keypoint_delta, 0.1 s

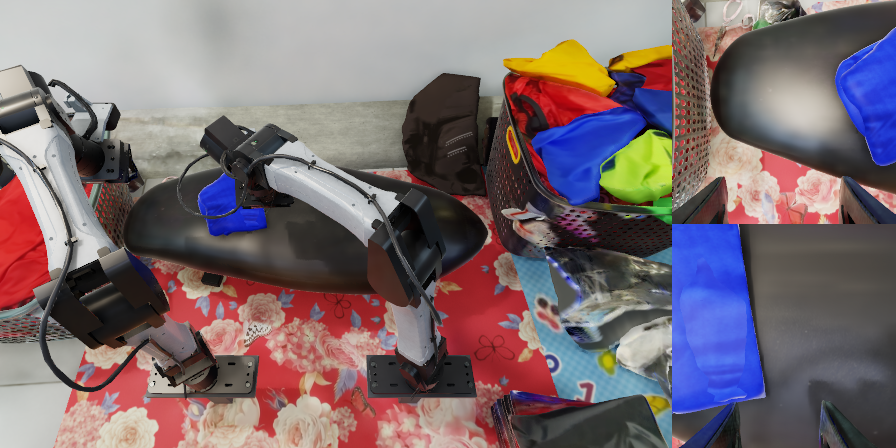R -133 659 490, -7 90 44, 100 3 9, 40. L -390 567 475, 0 89 46, 100 0 1, 55. Camera 1046, 0 84 54, 100 0 0

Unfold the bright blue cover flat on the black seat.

R471510505501498504492498505 L491496504497495505506495509
